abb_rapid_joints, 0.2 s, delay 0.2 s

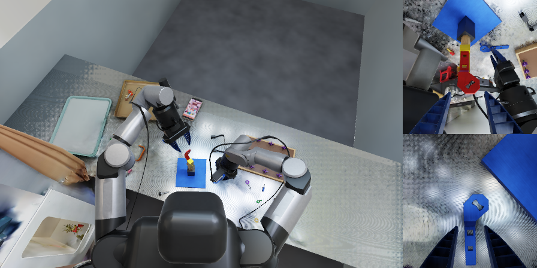R joints -84 -60 93 -95 78 -60 3, 337 -159 40, -17 18 -97, 70 71 0, 36. L joints -105 33 -80 -36 133 104 15, 402 27 279, -39 -35 -85, 68 -74 0, 46. Camera 30 -36 1193, 43 -1 -90, 1 -100 2
T_ROB_R: MoveAbsJ [-83.6,-59.7,93.2,-95.1,77.8,-59.6,2.8], vmax, fine, tool0;
T_ROB_R: g_MoveTo 35.6;
T_ROB_L: MoveAbsJ [-105.3,32.7,-79.7,-35.9,133.2,104.3,15.5], vmax, fine, tool0;
T_ROB_L: g_MoveTo 46.1;

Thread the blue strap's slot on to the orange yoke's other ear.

T_ROB_R: MoveAbsJ [-82.3,-58.4,93.9,-94.4,79.0,-58.2,3.2], vmax, fine, tool0;
T_ROB_R: g_MoveTo 34.3;
T_ROB_L: g_MoveTo 45.5;
